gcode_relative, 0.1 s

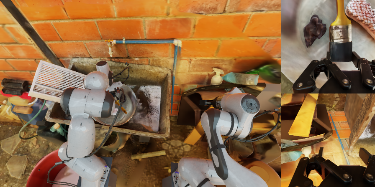R 349 -363 406, 48 0 -87, 1 100 1, 89. L 549 287 81, -10 -7 -99, -66 75 1, 57. Camera -109 21 1187, 53 2 -85, 7 -100 2

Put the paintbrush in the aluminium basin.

T2 G91 G1 X-0.1 Y-0.5 Z-5.7 A0.0 B0.0 C0.0 S17.2
